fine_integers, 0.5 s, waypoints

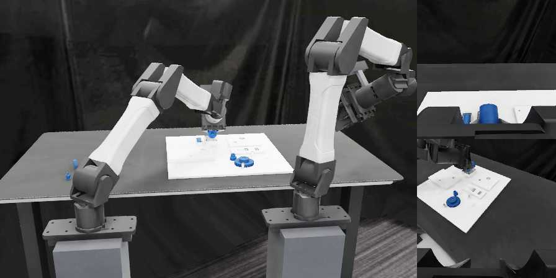R 239 -431 157, 67 46 -58, 57 -82 1, 48. L 562 -84 57, 92 1 -39, 1 -100 -1, 30. Camera -843 66 496, 94 -9 -32, -10 -100 0
23910,-43146,15673,-24550,-7773,-12679,4778,56225,-8414,5663,-26088,-56,-17282,2976

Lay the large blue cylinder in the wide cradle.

23907,-43134,15693,-24540,-7751,-12679,4825,56188,-8459,3479,-26366,14,-16894,2010
